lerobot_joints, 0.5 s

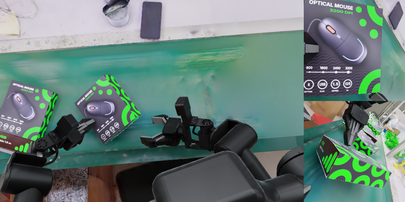R joints 29 -8 18 -131 -22 51 25, 243 52 94, 37 85 -38, 56 -53 -64, 96. L joints 25 52 2 -121 12 24 -49, 320 230 73, 27 -66 -70, -92 -38 -1, 0. Camera 158 56 1080, 17 -5 -98, -29 -96 0
{"right_j1.pos": 29.1, "right_j2.pos": -8.3, "right_j3.pos": 17.5, "right_j4.pos": -131.3, "right_j5.pos": -22.0, "right_j6.pos": 50.7, "right_j7.pos": 25.4, "right_grip.pos": 90, "left_j1.pos": 25.2, "left_j2.pos": 52.3, "left_j3.pos": 1.8, "left_j4.pos": -120.9, "left_j5.pos": 11.8, "left_j6.pos": 23.6, "left_j7.pos": -48.8, "left_grip.pos": 0}

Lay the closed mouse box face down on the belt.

{"right_j1.pos": 33.5, "right_j2.pos": -3.9, "right_j3.pos": 14.2, "right_j4.pos": -125.9, "right_j5.pos": -39.5, "right_j6.pos": 41.6, "right_j7.pos": 16.2, "right_grip.pos": 90, "left_j1.pos": 25.7, "left_j2.pos": 52.2, "left_j3.pos": 1.6, "left_j4.pos": -120.6, "left_j5.pos": 11.4, "left_j6.pos": 24.2, "left_j7.pos": -48.4, "left_grip.pos": 0}
